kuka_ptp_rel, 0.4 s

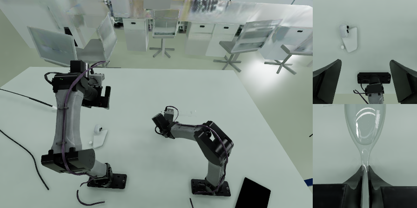R joints 46 110 60 -9 35 42, 342 -34 26, 71 -9 -69, -12 -99 0, 5. L joints 11 86 110 -87 5 11, 279 321 315, 47 0 -88, -2 -100 -1, 87. Camera -107 28 848, 62 1 -78, 6 -100 3

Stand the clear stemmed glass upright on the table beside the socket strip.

R: PTP_REL {A1 -0.10, A2 0.00, A3 0.19, A4 -0.12, A5 -0.04, A6 -0.06}
R: GRIP(0.0)
